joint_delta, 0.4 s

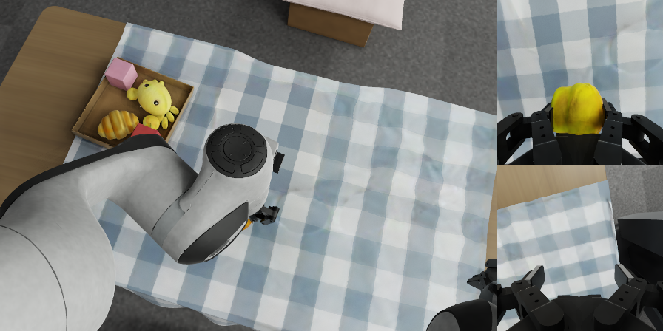R joints -8 -29 -6 -157 -4 128 48, 349 -338 244, 0 0 -100, -97 24 0, 85. L joints -27 9 0 -138 3 147 -66, 447 25 125, 2 2 -100, -14 -99 -2, 45. Camera 267 -35 903, 33 8 -94, 24 -97 0

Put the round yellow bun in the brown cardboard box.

L608538554559449469687460
